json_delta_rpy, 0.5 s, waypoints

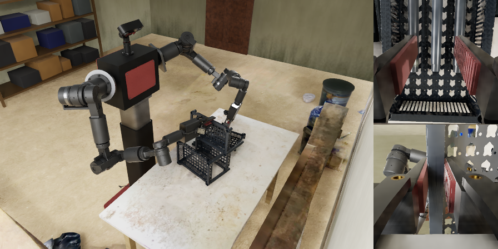R 481 3 346, 18 98 -12, -2 -12 -99, 15. L 423 302 88, -27 -2 -96, -7 100 0, 41. Camera 1064 -1096 1165, -46 68 -56, 83 56 0

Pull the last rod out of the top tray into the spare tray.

{"right": {"position": {"x": 1.8, "y": -1.7, "z": -0.1}, "rotation": {"roll": -0.1, "pitch": -0.1, "yaw": -0.2}, "grip": 0.00}, "left": {"position": {"x": 81.3, "y": -62.8, "z": 74.1}, "rotation": {"roll": -8.4, "pitch": -4.3, "yaw": 31.6}, "grip": 0.52}}
